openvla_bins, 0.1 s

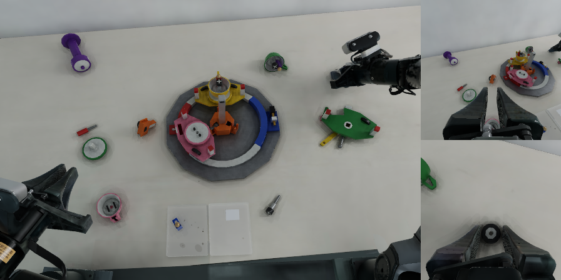R 356 -186 827, -28 -21 94, 89 -43 17, 36. L -235 56 492, 25 -62 74, 96 24 -13, 17. Camera 695, -4 -43 -90

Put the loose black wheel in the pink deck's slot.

128 128 128 128 129 129 0 128 128 128 128 128 128 42
